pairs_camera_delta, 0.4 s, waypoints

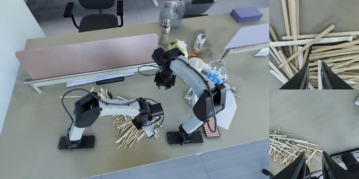R 157 -12 831, 1 52 85, 96 22 -15, 30. L 45 209 879, 4 52 86, -80 53 -28, 24. Camera 896, -1 -52 -85

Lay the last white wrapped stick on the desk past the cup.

R: position x=+0 y=+0 z=+0 grip=-1 | L: position x=-9 y=+6 z=+6 rotation rx=-0.1 ry=-1.3 rz=+0.7 grip=-1
